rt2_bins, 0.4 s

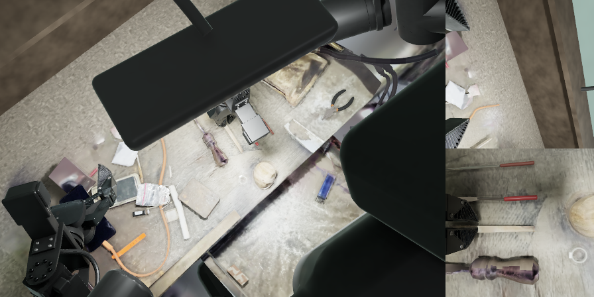R 381 1 24, 1 0 -100, 1 100 0, 9. L 377 329 247, 79 -22 -57, -27 -96 -1, 108. Camera 114 169 906, 23 -14 -96, -53 -85 0

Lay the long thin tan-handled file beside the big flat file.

0 129 128 125 128 127 129 255 128 128 128 128 128 128 0
